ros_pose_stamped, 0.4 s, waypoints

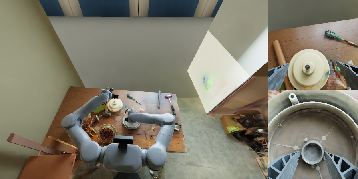R 383 -23 39, 25 2 -97, 8 -100 1, 39. L 557 181 246, 56 -10 -82, -17 -98 1, 83. Camera -95 -62 1204, 62 3 -78, 6 -100 1
right_pose: {position: {x: 0.3835, y: -0.0225, z: 0.0390}, orientation: {x: -0.991, y: -0.042, z: -0.127, w: 0.003}}
right_gripper: {position: 0.0395}
left_pose: {position: {x: 0.5570, y: 0.1809, z: 0.2464}, orientation: {x: 0.951, y: -0.082, z: 0.296, w: 0.029}}
left_gripper: {position: 0.0825}

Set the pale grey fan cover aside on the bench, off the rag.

right_pose: {position: {x: 0.3863, y: -0.0216, z: 0.0708}, orientation: {x: -0.991, y: -0.042, z: -0.131, w: 0.004}}
right_gripper: {position: 0.0000}
left_gripper: {position: 0.0826}
